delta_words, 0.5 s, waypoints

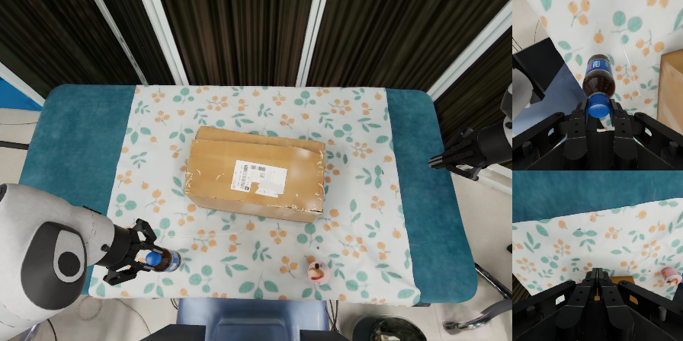R 423 596 248, -37 93 6, -17 0 -98, 1. L -239 639 37, 31 94 -13, 38 0 92, 28. Camera 839, -1 93 36, 100 1 0

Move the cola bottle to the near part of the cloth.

R right 0 close 1 L right 23 up 3 away 8 cw 5 tipright 1 close 28
